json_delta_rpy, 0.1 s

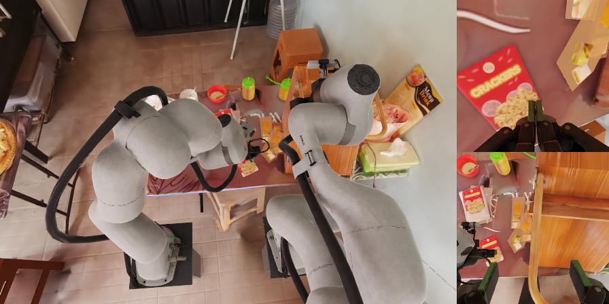R 344 -325 410, 49 1 -87, 1 -100 0, 85. L 340 -149 47, 0 -35 -94, 1 -94 35, 0. Camera -182 -32 1103, 47 -1 -88, -7 -100 -2

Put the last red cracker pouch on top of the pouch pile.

{"left": {"position": {"x": 0.4, "y": 0.5, "z": -2.0}, "rotation": {"roll": 0.1, "pitch": 0.1, "yaw": 0.1}}}
